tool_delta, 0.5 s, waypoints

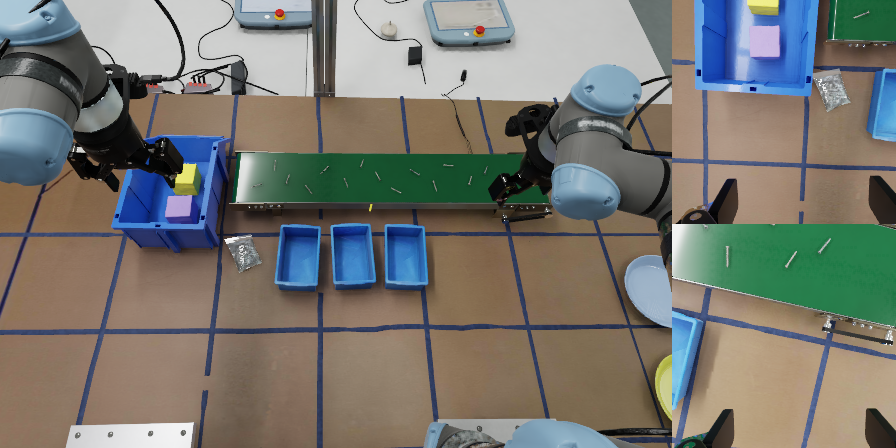R 380 725 439, 9 99 9, 97 -11 23, 88. L -298 609 381, 1 100 1, 100 -1 7, 88. Camera 915, 2 89 46, 100 -2 0

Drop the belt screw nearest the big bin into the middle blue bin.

R585447501503499529500
